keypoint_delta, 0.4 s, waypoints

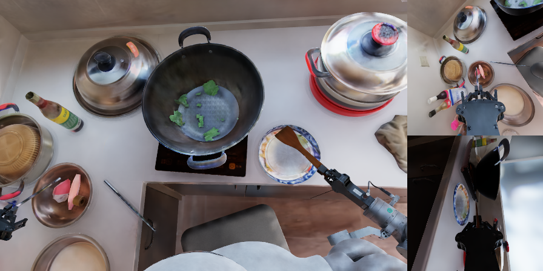R 233 772 142, -69 18 70, -10 -98 15, 7. L -502 565 30, -9 83 55, 84 36 -40, 6. Camera 873, -12 94 31, 99 12 0

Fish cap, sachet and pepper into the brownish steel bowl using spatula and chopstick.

R513504475500513491499527492 L500500500495498502505502498
